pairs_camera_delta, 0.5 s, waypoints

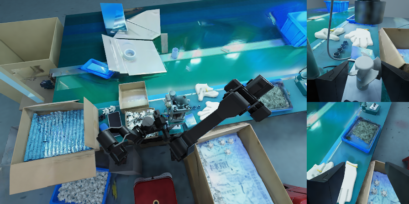R 418 -15 661, 66 -8 75, 54 75 -38, 56. L 113 123 915, 91 -20 36, 36 82 -44, 40. Camera 966, -1 -46 -89

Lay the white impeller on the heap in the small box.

R: position x=+0 y=+0 z=+0 rotation rx=+0.0 ry=+0.1 rz=+0.1 grip=-1 | L: position x=-26 y=-3 z=-27 rotation rx=+0.3 ry=+0.4 rz=-0.1 grip=-6
